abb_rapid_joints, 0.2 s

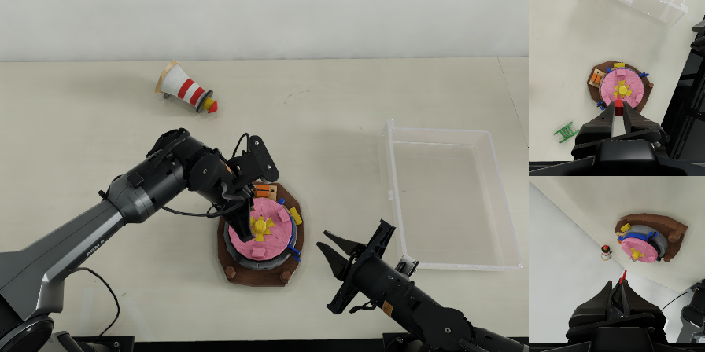R joints 62 42 -13 -88 18 -116, 182 -120 190, 69 59 -41, -72 50 -49, 15. L joints -41 96 -78 -11 62 31, 255 21 182, 8 -29 -95, -93 -36 3, 11. Camera 9 -10 834, 42 -1 -91, -1 -100 0
T_ROB_R: MoveAbsJ [62.1,42.3,-12.7,-87.7,18.3,-115.7], vmax, fine, tool0;
T_ROB_R: g_MoveTo 15.1;
T_ROB_L: MoveAbsJ [-41.1,95.6,-77.8,-10.5,61.7,31.0], vmax, fine, tool0;
T_ROB_L: g_MoveTo 11.3;

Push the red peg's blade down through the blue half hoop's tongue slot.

T_ROB_L: MoveAbsJ [-39.5,98.5,-79.5,-6.8,64.4,19.1], vmax, fine, tool0;
T_ROB_L: g_MoveTo 0.0;
